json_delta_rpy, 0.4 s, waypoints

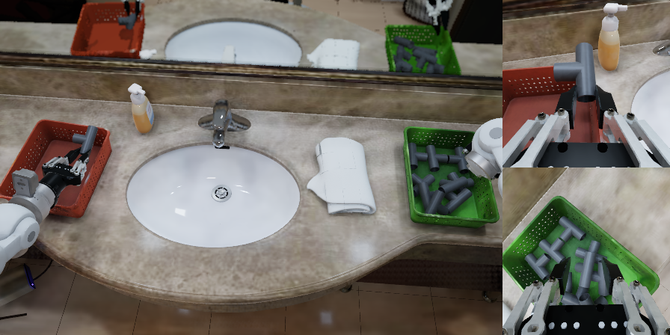R 686 -509 143, 45 -30 -84, -74 -65 -16, 46. L 661 455 125, 93 -12 -36, -15 -99 -6, 23. Camera 63 -14 1001, 55 5 -83, 8 -100 0

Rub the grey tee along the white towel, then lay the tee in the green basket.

{"right": {"rotation": {"roll": 0.0, "pitch": 0.0, "yaw": -0.1}, "grip": 0.45}, "left": {"position": {"x": -9.5, "y": -34.3, "z": -3.1}, "rotation": {"roll": 0.2, "pitch": -4.9, "yaw": -3.2}, "grip": 0.00}}
